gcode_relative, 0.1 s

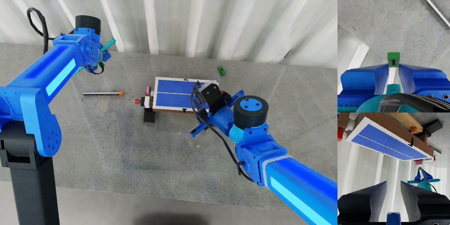R 404 -78 207, 72 51 -47, -63 76 -13, 24. L 586 264 121, 48 20 -86, -65 73 -20, 16. Camera 138 -2 750, 38 2 -92, 4 -100 0

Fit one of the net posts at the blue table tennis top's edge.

T1 G91 G1 X2.7 Y13.4 Z1.7 A-1.3 B-2.5 C3.8 S25.0
T2 G91 G1 X-11.5 Y-20.7 Z8.6 A-3.9 B2.2 C-0.1 S0.0
